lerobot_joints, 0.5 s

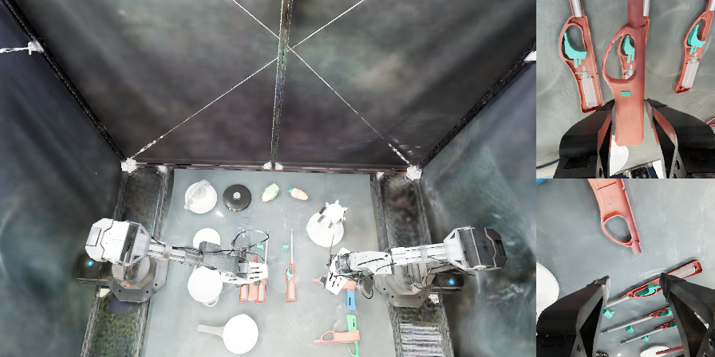R joints 2 -13 48 0 43 -150, -10 -181 81, -2 22 -98, -88 45 12, 47. L joints -4 6 26 -2 42 -95, -38 62 85, -6 -28 -96, 6 -96 27, 28. Camera -206 45 1264, 42 -2 -91, 2 -100 3
{"right_j1.pos": 1.5, "right_j2.pos": -13.4, "right_j3.pos": 48.2, "right_j4.pos": 0.0, "right_j5.pos": 42.7, "right_j6.pos": -150.5, "right_grip.pos": 75, "left_j1.pos": -4.0, "left_j2.pos": 6.4, "left_j3.pos": 25.9, "left_j4.pos": -1.9, "left_j5.pos": 42.5, "left_j6.pos": -95.3, "left_grip.pos": 45}

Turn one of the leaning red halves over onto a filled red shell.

{"right_j1.pos": 2.7, "right_j2.pos": -3.3, "right_j3.pos": 42.6, "right_j4.pos": -0.2, "right_j5.pos": 56.3, "right_j6.pos": -164.3, "right_grip.pos": 75, "left_j1.pos": -4.6, "left_j2.pos": 18.0, "left_j3.pos": 11.5, "left_j4.pos": 0.4, "left_j5.pos": 61.8, "left_j6.pos": -98.7, "left_grip.pos": 29}
